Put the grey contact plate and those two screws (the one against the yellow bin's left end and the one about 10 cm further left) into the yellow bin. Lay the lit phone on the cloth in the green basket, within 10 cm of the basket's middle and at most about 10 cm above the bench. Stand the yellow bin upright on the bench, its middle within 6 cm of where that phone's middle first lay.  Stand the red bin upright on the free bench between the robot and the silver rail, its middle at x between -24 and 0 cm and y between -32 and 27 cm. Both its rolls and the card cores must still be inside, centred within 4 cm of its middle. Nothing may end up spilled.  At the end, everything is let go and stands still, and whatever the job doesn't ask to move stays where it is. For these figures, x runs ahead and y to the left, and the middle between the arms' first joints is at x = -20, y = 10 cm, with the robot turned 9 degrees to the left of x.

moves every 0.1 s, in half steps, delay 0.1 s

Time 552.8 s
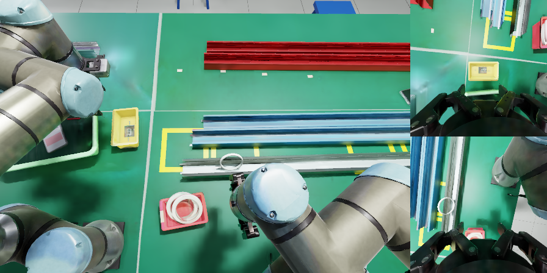C568 R522646260500600500518500402088 L418641338500600500512500401087

hold
hold
hold
hold
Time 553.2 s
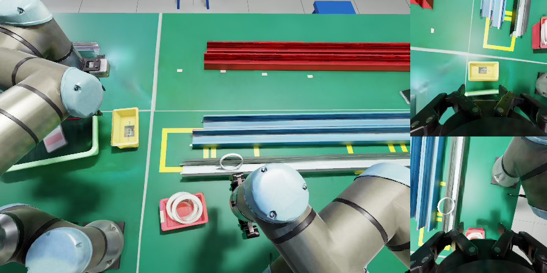C568 R522646260500600500518500402088 L418641338500600500512500401087

hold
hold
hold
hold
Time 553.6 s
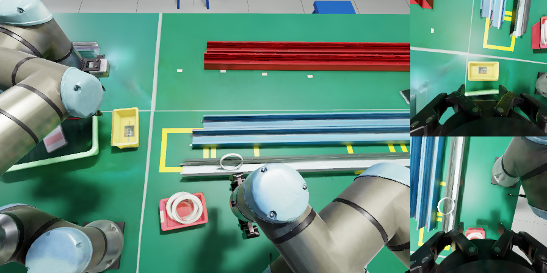C568 R522646260500600500518500402088 L418641338500600500512500401087

hold
hold
hold
hold
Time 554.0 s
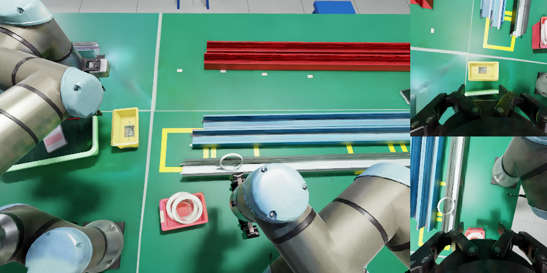C568 R522646260500600500518500402088 L418641338500600500512500401087

done
